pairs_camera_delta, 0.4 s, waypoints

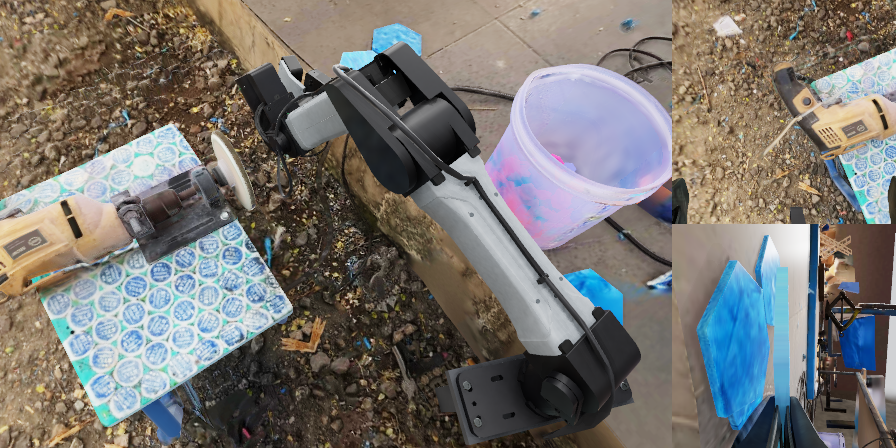R 22 -243 824, 62 -58 53, 19 -54 -82, 5. L -401 -28 243, -18 -9 98, 97 -17 17, 98. Camera 553, 11 -38 -92

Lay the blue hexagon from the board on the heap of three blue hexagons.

R: position x=-3 y=-4 z=+12 rotation rx=+0.9 ry=-1.9 rz=-0.1 grip=-5 | L: position x=+0 y=+0 z=+0 grip=+1
